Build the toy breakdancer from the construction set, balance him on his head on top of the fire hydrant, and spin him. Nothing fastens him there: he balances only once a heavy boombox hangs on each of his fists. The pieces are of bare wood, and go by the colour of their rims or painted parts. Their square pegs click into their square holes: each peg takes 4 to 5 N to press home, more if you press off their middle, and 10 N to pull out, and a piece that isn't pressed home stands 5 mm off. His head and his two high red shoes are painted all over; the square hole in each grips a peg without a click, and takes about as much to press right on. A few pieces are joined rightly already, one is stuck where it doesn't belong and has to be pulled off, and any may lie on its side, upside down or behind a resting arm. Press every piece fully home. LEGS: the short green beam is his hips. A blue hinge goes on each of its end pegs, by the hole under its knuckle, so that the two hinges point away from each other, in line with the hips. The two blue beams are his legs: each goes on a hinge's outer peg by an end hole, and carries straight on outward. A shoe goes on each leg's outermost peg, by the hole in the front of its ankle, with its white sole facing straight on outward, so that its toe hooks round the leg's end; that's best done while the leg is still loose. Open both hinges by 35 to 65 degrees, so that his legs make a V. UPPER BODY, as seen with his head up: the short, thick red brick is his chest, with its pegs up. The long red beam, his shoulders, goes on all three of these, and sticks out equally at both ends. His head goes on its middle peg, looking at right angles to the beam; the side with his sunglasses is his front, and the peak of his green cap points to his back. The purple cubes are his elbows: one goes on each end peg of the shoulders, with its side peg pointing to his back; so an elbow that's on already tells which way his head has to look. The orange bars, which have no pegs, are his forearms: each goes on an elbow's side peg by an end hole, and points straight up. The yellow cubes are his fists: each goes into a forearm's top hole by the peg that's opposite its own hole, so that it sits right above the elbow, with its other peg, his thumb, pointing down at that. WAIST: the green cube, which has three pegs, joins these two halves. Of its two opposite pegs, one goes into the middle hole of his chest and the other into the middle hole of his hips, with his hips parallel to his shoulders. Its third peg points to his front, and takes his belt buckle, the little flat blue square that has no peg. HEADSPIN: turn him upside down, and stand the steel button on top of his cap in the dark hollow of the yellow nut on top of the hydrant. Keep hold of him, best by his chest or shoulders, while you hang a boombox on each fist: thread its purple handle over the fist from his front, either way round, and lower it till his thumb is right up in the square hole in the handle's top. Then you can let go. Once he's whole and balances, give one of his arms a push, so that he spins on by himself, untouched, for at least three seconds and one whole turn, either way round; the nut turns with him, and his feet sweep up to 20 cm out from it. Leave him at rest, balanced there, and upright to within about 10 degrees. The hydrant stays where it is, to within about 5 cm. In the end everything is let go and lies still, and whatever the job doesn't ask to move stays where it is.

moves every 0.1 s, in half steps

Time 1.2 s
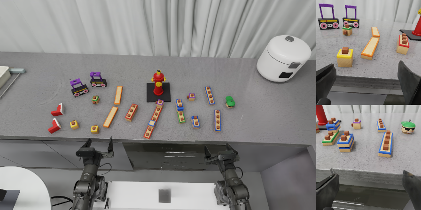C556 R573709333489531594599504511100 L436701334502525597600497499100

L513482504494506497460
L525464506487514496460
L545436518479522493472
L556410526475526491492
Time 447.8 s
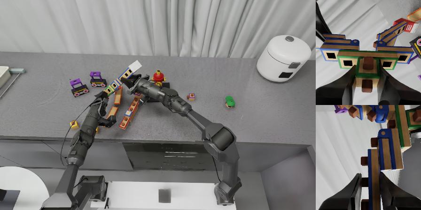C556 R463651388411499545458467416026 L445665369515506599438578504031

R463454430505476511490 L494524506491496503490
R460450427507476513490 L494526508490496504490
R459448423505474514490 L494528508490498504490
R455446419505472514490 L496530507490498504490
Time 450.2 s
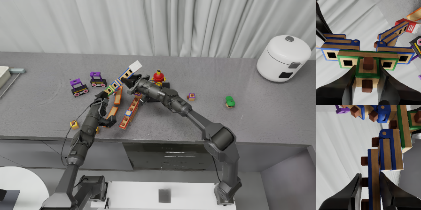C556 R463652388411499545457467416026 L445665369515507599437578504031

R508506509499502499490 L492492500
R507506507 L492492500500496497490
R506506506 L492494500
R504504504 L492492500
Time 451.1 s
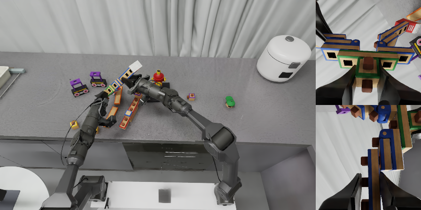C556 R464652388411499545457466416026 L445665369515507599437578504031

R504504504 L492492500
R504504504 L492492500
R503504503 L492494500
R503504503 L492494500
R503504503 L492494500
L492494500
L492494500
L492494500
L492494500
L492494500
L492494500
L492494500
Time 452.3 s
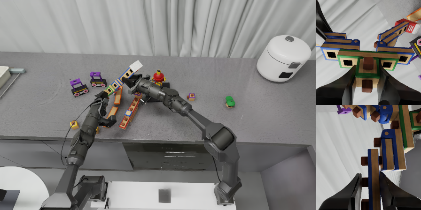C556 R464652389411500546457466416026 L445665369515507599438578504031

L494496500
L494496500
L494496500
L494496500
L494496500
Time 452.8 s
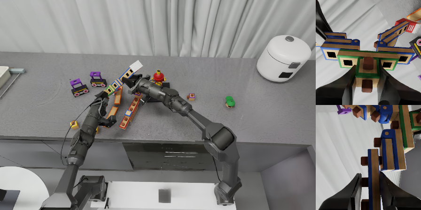C556 R464652389411500546457466416026 L445665369515507599438578504031

L494494500
R500498500 L499496499503500500490
R501496501 L503496497
R501496501500502500514 L503496497
R501496501500502500507 L500496497
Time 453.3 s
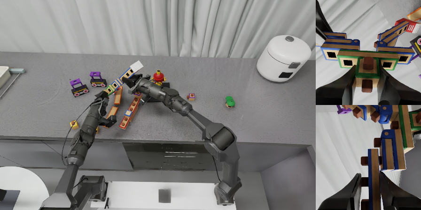C556 R464652389411499546457466416031 L445665370514507599437578504031

hold
L503496497
L503496497
L503496497
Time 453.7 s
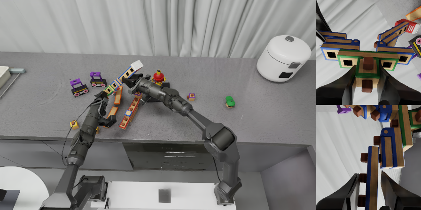C556 R464651389411499546457466416033 L444665370513507599438578503031

L503496497
L504494496
L504496496
R501498501 L503496497
R503494500 L503494497
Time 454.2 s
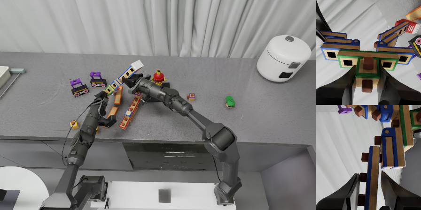C556 R464652389411500546456467416033 L444665370513507599438578503031

R506492500 L506494497
R507490502501500501500 L506494497
R507490502 L506494497
R507490502 L504494496
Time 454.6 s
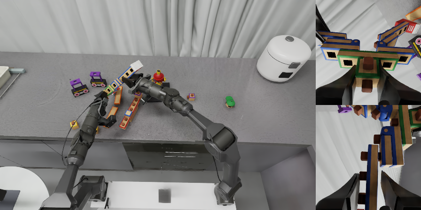C556 R465651389411500546456467416033 L444665370513507599438578503031

R507492502 L506494497
R506494503 L506494497
R506496503 L506494497
R504498504 L506494497
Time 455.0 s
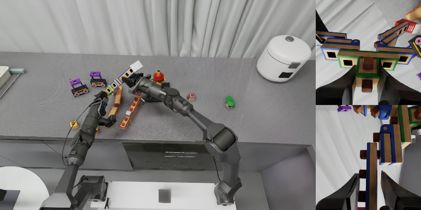C556 R465650388411499546457467416033 L444665370513507599438578502031

R504498504 L506494497
R504498504 L506494497
R504498504 L506494497
R504498504 L506496497
R504498504 L506496497
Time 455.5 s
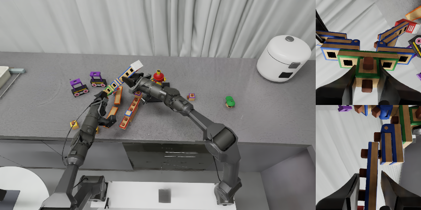C556 R465650389411499547456467416033 L444665370513507599438578502031

R503498503 L506494497
R503498500 L506496497
L506496497
L506494497
L506494497
L506496497
L506494497
